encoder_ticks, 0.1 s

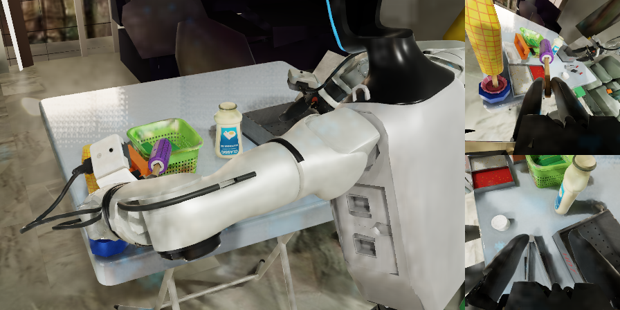R joints -26 -85 20 -3 56 27 34, 301 -229 87, 52 45 -73, 70 -72 5, 71. L joints -36 91 -47 -3 -96 4 -42, 288 161 138, 48 -81 -35, -67 -59 44, 9. Camera -261 594 571, 58 -66 -48, -75 -66 0
1756,1082,2280,2017,2686,2351,2434,71,1644,3088,1517,2019,958,2095,1568,9

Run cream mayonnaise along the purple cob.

1797,1166,2240,2071,2699,2224,2398,72,1644,3088,1517,2019,958,2095,1568,0
